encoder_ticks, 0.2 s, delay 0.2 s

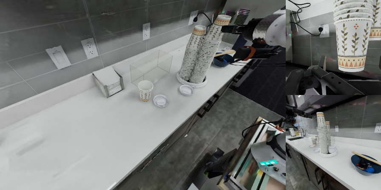R joints -4 -47 0 -157 -93 148 105, 465 -98 392, 76 -58 -29, 61 79 3, 87. Camera 271 601 579, 52 -43 -74, -63 -77 0
2006,1509,2051,260,993,3735,3248,87

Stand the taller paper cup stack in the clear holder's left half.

1990,1666,2011,367,833,3773,3398,88
